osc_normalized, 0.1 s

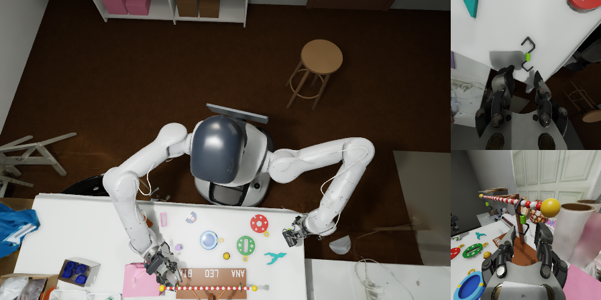R 565 -65 213, 49 85 21, 87 -49 -6, 40. L 210 410 44, 14 -14 -98, -76 -66 -1, 37. Camera 328 77 1340, -31 -8 -95, -25 97 0

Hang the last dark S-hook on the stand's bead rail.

[0.000, 0.000, 0.000, 0.000, 0.000, 0.000, 0.31, 0.000, 0.000, 0.000, 0.000, 0.000, 0.000, 0.39]
